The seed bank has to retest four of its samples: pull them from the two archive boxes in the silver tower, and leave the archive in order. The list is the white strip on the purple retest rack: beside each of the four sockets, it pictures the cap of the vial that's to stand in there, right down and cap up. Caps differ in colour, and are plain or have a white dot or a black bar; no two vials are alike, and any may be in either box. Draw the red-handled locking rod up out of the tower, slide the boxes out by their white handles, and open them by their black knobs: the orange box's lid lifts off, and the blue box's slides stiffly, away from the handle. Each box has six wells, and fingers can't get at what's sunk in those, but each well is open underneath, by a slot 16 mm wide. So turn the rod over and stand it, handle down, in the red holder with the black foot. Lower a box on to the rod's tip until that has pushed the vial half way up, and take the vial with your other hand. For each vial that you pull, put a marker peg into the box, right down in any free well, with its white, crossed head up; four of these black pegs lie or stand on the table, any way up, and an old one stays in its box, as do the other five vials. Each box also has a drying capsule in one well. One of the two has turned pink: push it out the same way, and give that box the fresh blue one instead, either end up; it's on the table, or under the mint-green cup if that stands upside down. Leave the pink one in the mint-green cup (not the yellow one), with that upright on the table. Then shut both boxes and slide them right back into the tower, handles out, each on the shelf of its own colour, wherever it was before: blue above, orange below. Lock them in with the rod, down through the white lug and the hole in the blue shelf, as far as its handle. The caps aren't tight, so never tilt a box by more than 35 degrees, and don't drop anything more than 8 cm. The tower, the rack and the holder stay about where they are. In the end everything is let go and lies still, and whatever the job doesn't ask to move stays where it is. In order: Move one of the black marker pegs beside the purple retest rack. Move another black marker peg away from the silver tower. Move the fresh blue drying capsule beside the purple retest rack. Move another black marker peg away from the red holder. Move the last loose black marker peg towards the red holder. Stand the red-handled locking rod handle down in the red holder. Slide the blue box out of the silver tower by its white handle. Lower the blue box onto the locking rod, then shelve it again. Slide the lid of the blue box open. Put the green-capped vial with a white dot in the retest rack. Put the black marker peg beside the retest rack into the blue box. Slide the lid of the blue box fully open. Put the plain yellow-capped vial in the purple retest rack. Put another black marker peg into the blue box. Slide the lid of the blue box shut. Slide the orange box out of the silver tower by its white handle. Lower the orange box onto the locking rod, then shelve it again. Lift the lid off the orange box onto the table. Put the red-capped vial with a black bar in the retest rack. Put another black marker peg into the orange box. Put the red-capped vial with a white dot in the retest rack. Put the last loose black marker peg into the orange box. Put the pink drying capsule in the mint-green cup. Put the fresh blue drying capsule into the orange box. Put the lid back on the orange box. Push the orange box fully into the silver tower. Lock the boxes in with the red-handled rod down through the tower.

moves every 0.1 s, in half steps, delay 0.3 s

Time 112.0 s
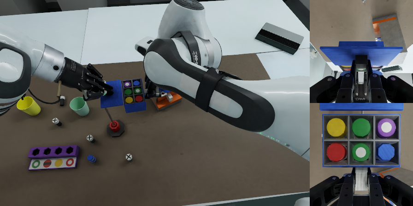C559 R489636337470595494482500598019e580567243 L461621331562578512482499598018e398562205

R502500504 L498494502
R502500504 L498494502
R502500504 L498494502500500498524
R502500504 L498494502500500498524
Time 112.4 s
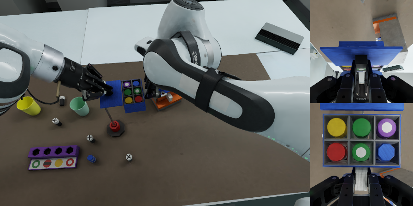C559 R489636336469595494482500598019e580567243 L461621330562578511483499599018e398562205

R502500504 L498494502500500498524
L502494500500498498514
R494494501 L510500501
R490494499 L516506500
